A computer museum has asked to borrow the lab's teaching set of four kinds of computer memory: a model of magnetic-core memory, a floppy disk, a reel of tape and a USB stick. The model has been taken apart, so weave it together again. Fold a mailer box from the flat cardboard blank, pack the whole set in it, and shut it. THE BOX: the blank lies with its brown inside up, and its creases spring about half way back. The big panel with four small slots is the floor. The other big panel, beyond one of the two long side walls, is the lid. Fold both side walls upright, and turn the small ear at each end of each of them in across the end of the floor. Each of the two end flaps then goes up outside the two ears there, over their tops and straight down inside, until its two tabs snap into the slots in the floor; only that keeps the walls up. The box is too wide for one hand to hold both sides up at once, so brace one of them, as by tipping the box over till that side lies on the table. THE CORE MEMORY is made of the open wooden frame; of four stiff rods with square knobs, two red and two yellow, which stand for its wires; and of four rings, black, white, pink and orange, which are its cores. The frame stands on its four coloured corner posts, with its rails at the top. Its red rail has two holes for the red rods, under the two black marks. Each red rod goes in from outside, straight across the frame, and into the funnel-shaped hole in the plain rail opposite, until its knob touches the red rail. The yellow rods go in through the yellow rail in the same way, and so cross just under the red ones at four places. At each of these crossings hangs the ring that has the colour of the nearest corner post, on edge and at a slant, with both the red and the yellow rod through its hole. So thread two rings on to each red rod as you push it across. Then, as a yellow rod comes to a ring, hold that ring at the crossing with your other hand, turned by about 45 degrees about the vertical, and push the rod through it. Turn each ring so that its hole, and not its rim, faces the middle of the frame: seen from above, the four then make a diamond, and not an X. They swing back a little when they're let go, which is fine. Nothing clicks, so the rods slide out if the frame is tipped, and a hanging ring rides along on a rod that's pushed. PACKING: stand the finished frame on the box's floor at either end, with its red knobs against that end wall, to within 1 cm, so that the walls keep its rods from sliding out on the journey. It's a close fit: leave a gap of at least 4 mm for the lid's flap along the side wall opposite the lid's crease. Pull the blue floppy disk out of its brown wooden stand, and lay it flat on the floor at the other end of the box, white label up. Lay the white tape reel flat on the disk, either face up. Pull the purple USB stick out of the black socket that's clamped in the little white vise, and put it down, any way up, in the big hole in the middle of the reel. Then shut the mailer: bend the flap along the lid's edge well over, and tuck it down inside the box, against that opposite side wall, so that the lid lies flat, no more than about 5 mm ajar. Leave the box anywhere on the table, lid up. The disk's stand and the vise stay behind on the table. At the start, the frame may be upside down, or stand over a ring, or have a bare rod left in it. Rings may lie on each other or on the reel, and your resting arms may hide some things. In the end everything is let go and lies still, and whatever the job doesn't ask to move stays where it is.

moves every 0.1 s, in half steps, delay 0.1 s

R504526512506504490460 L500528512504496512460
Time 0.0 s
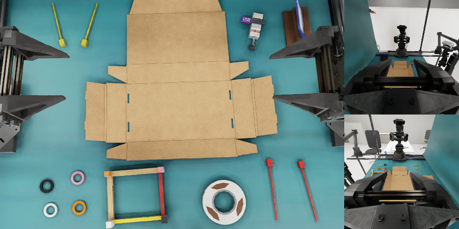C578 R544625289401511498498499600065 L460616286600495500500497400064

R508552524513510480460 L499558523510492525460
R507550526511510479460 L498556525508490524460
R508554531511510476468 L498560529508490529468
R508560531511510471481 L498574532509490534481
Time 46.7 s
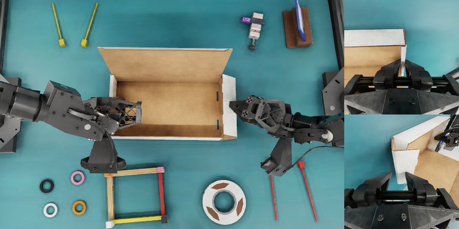C578 R538683289433565536432427504038 L466686291494593537400493500008

R453496499502496497500
R452494501501498491500
R461494501500500486500
R471498501498502485500
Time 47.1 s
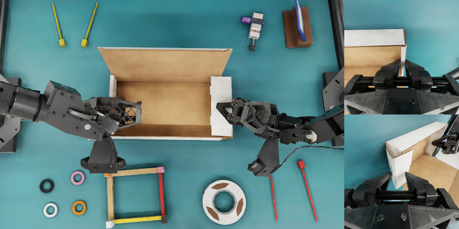C578 R531683288434567535429430499038 L466686291494593537400493500008

R478498500497502475500
R484500499498502466500
R488502500494504461500
R491504499492506460500
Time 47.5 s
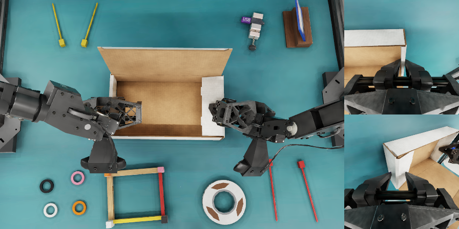C578 R528684289447577536417445496038 L466686291494593537400493500008

R496506500494508458500
R496506500494508458500
R497508498495508456500
R497510498495506456500
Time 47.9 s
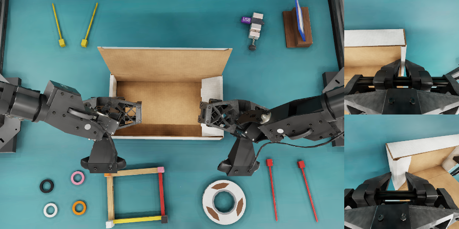C578 R527686289471589535405470498038 L466686291494593537400493500008

R498510499496504465500
R498510499499504476500
R498510499499502483500
R499506497498500489500
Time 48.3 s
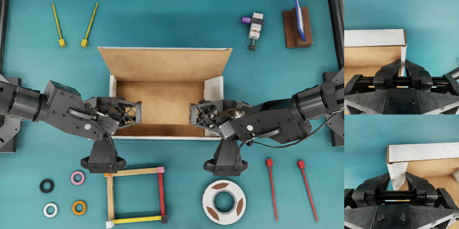C578 R527689289491593535400491500038 L466686291494593537400493500008

hold
R498494499
R497494501
R498494499
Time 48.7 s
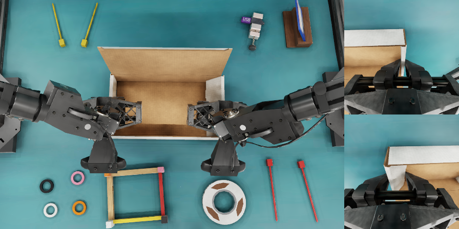C578 R528690288495594534400494500038 L466686291494593537400493500008

R497494501
R497494498
R498494499
R498494499
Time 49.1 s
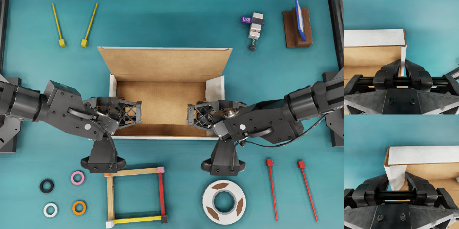C578 R528690288495594534400495500038 L466686291494593537400493500008

R498494499
R498496499
R497494501
R498496499
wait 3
R505500503501500498462
R511504505500500496462
R511504505500498496473 L504500498
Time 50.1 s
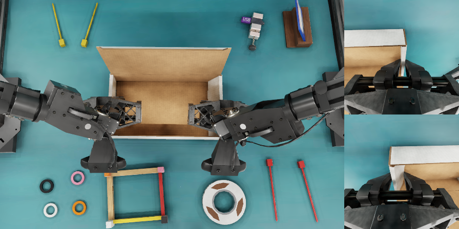C578 R529690289497594534400497501020 L465686292493592537400492499008

R507502504499498497489 L507500497
R507504507500498496493 L508500498
R512506508502498494493 L509500496
R514508509502500494493 L508502498
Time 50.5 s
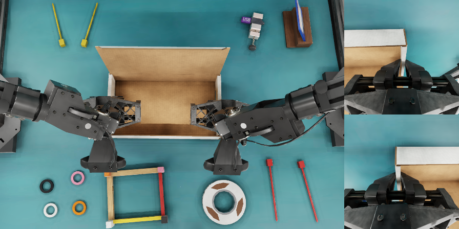C578 R530690289499594534400499500008 L465686292492592537400492499008

R510506506 L507500497
R510506506 L507500497
R508508505 L508500495
R508508505 L505500496
R508506505 L507500497
R508506505 L505500496
R508506505 L505500496
R507506504 L505500496
R507506504 L505500496
R505504503 L505500496
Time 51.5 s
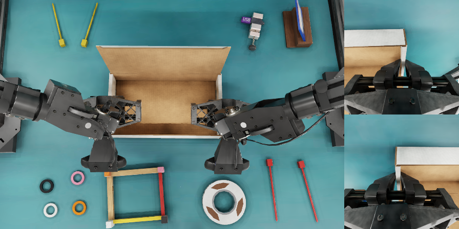C578 R531690289500594534400500500008 L465686292493592537400493499008

R504504500 L505500496
R504504500 L503502495
R503504499 L503500495
R503504499 L503500495
R503504502 L502500494
L502502494
L502502494
L502500494
L502500494500502500523
L503500495500502500523
L503498495500502500517
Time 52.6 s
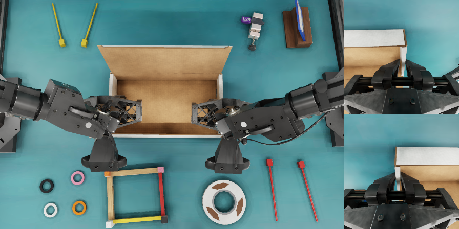C578 R531690290500594534400500500008 L465686292493593537400493499020

L503496495
L503496495
L502496497
L502498497
L502498497
hold
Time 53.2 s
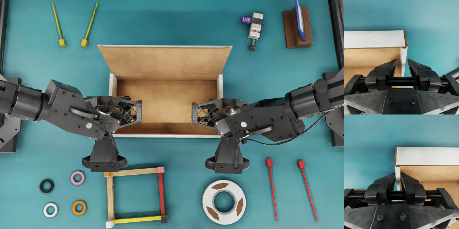C578 R531690290500594534400500500008 L466686292493593537400493499030

hold
hold
R501500510500496500493 L502468497
R502500520502494501493 L503438495
R500500526502492501493 L503426492
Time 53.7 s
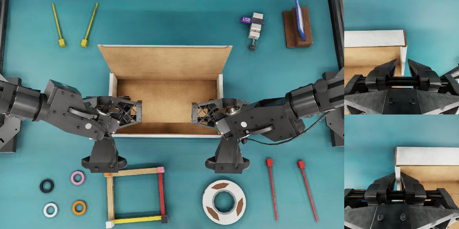C578 R531690290500594535400500499008 L466683291493593537400493499030

R498500551 L502450485499484497500
R499500573 L507476478499468497500
R499498558 L505492482498474499500
R497498560 L505502482500476500500
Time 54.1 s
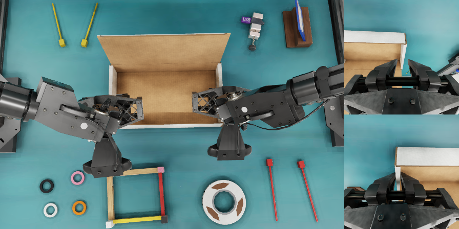C578 R531690298499594535400500497008 L467675289491593536401495489030

R497498564 L507506478500472500500
R497498569 L508508477500474500500
R497498579 L507508474498472499500
R496498578 L507508474498470499500
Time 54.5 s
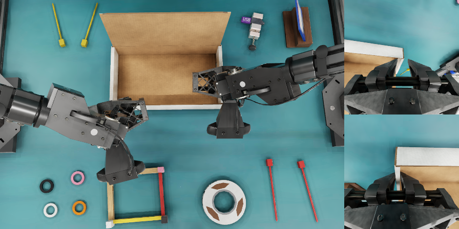C578 R532690310500594535400501497008 L468675285486593534404496473030

R495498571 L506508475498472499500
R492498573 L508508477498472499500
R490498579 L509506475500470500500
R489498576 L509506475500472500500
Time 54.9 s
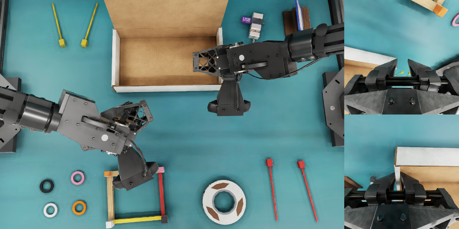C578 R532690322500594534400501497008 L469676281481593531410497456030

R488496564 L509506470498468499500
R488498549 L510508466499462497500
R486498536 L511508464499458497500
R488498530 L512508463498458499500
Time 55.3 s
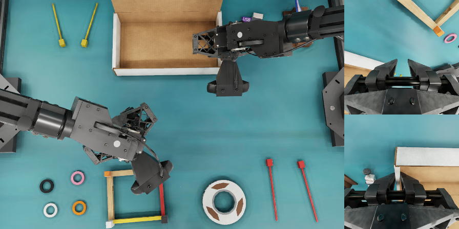C578 R532690331500594534400501497008 L471677276477593527420497440030

R488496523 L512508463498456499500
R489498521 L512508463498456499500
R489498517 L513508461498458499500
R489498514 L513506461498458496500
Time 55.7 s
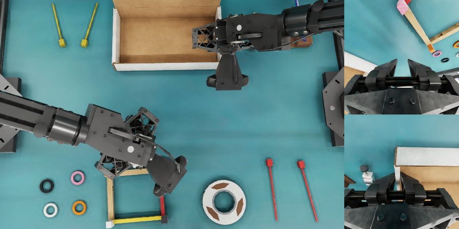C578 R532690335500594534400501497008 L473678269471594519442498419030

R489498510 L513506461498458496500
R489498510 L513506461499458497500
R489498507 L513506461498458499500
R489498507 L513506461498456499500
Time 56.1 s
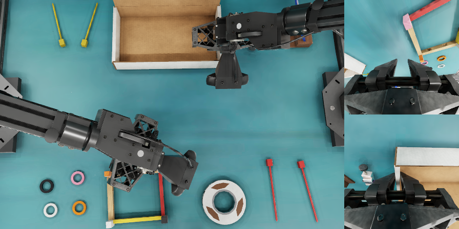C578 R532690335500594534400501497008 L475680262469594511466499406030

R491498506 L509504475498472499500
R489496507 L508504477498476499500
R489498507 L508502477499474497500
R489498507 L511502476499474497500
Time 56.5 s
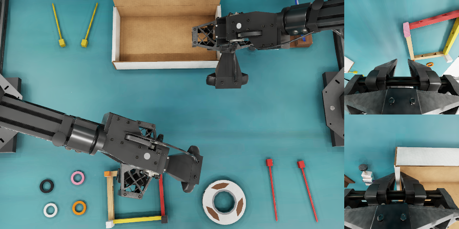C578 R532690335500594534400501497008 L477681258468595504485499401030

R489498507 L508500484499484497500
R491498506 L507502485498486499500
R491498506 L507502485499484497500
R491498506 L508502484499482497500
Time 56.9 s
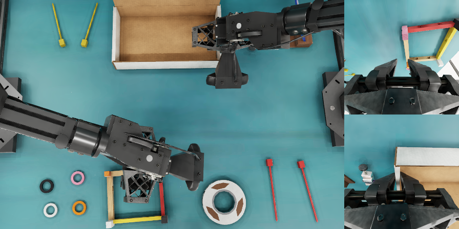C578 R532690335500594534400501497008 L478681255468595501496499400030

R490498505 L507502481499480497500
R489498507 L506502483498482499500
R491498506 L506500490498490499500
R491498506 L505498496
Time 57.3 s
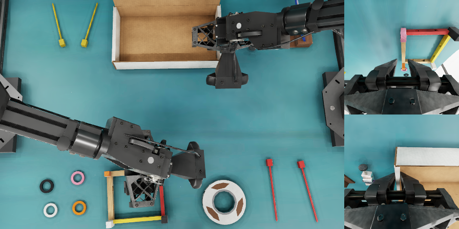C578 R532690335500594534400501497008 L479682252469595497506499400030

R491498506 L503500499
R491498506
R491498506
R491498506
R491498506
R489498507
R490498505
R491498506
R491498506 L500514500501498498505
R490498505 L501526498501498498505
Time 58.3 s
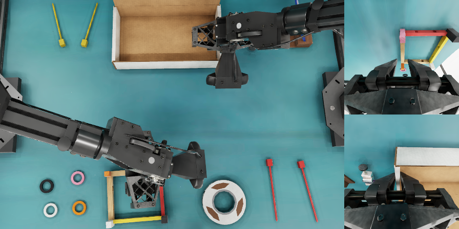C578 R532690335500594534400501497008 L479682251470595496508499400030

R490498505 L497526501
R491498506 L492528502
R491498506 L492528502
R490498505 L492528502
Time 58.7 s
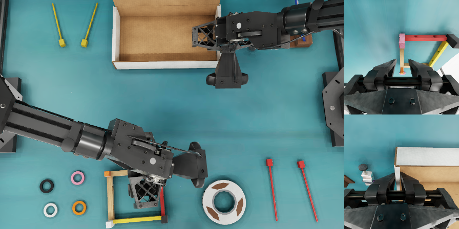C578 R532690335500594534400501497008 L481685251472596496509499400034

R491498506 L489518502
R489498507 L490518501
R490498505 L492520502
R490498505 L490522501
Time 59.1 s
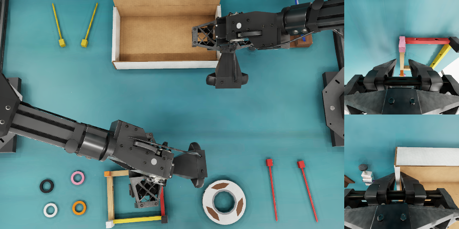C578 R532690335500594534400501497008 L481688251472596496509499400034

R491498506 L489522502
R490498505 L489518502
R491498506 L489512502
R490498505 L489508502
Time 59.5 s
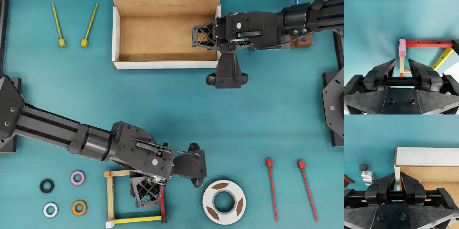C578 R532690335500594534400501497008 L481690251472596496509499400034

R490498505 L489506502
R491498506 L489506502
R489498507 L493504500
R491498506 L496502500
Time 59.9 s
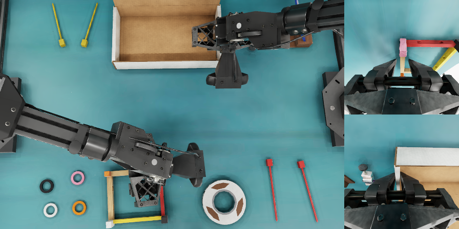C578 R532690335500594534400501497008 L480691251471596496509499400034

R490498505
R490498505
R490498505
R490498505501498503525 L500500500500502500466
R490498505501498503525 L500500500500502500466
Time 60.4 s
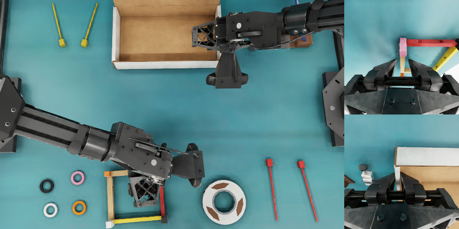C578 R532691336500594534400501497011 L479691251470595497509499400027

R490496505501498503519 L499500502500500500480
R487492499 L500500500500500500490
R485492498 L502500501500500500490
R488494500 L500500500500500500490
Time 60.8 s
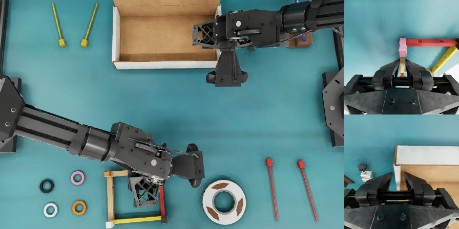C578 R532691337500594534400501498032 L479691251470595497508499400011

R494496498
R495450497 L502470501
R494406494 L499442502
R492406483496506514500 L507436507497498486490
